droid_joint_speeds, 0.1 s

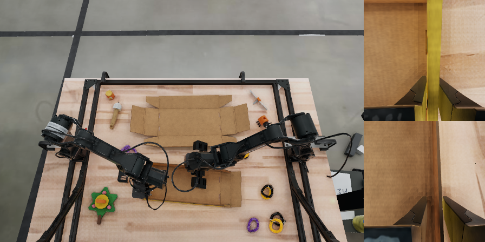R joints 10 115 61 -4 8 12, -56 -12 23, 4 57 -82, 100 -7 0, 15. L joints -19 107 62 -44 1 75, -108 168 24, -1 -1 -100, 9 100 -1, 8. Camera -301 6 1047, 41 1 -91, 0 -100 -1

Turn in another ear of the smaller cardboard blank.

[0.02, -0.27, 0.00, -0.44, -0.04, 0.09, 0.80, 0.00, 0.00, 0.00, 0.00, 0.00, 0.00, 1.00]
